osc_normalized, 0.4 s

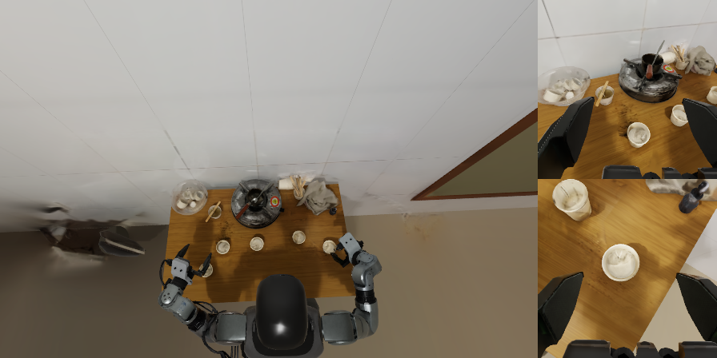R 251 -242 117, 48 32 -82, 54 -84 -1, 82. L 222 282 236, 89 -37 -28, -37 -93 4, 82. Camera 63 34 1166, 42 0 -91, -1 -100 -1

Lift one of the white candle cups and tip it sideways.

[0.041, 0.081, -0.138, -0.140, 0.181, 0.123, -1.00, 0.000, 0.000, 0.000, 0.000, 0.000, 0.000, -1.00]
